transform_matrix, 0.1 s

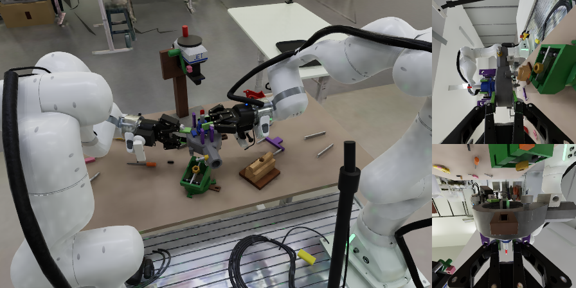R 364 52 228, -6 100 0, -100 -6 0, 29. L 388 97 170, -48 -88 -1, 0 1 -100, 41. Camera -397 231 834, 72 -21 -66, -28 -96 0
right matrix: -0.001 -0.998 -0.063 0.364 -0.001 -0.063 0.998 0.052 -1.000 0.001 -0.001 0.228; gripper: 0.029
left matrix: -0.879 -0.005 -0.476 0.388 0.476 0.009 -0.879 0.097 0.009 -1.000 -0.006 0.170; gripper: 0.041

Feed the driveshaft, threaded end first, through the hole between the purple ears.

right matrix: -0.002 -0.998 -0.061 0.365 0.002 -0.061 0.998 0.052 -1.000 0.002 0.002 0.226; gripper: 0.000
left matrix: -0.879 -0.005 -0.476 0.388 0.476 0.009 -0.879 0.097 0.008 -1.000 -0.006 0.169; gripper: 0.001
